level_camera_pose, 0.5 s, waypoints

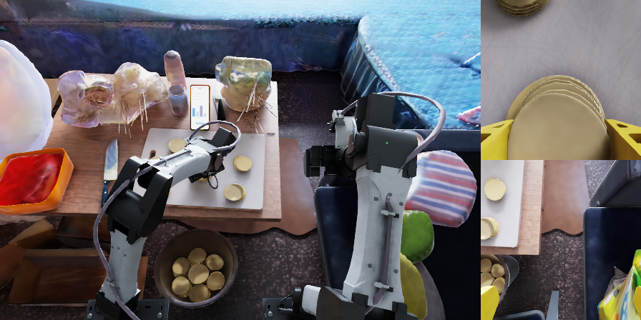R 230 554 361, 1 89 45, 100 -2 1, 94. L -107 832 521, -26 86 43, 87 1 50, 60. Camera 880, 2 83 56, 100 -3 0
R558638340501589545600498501094 L473708380474586543587501550060

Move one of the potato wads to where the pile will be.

L474707380475586544587500550085
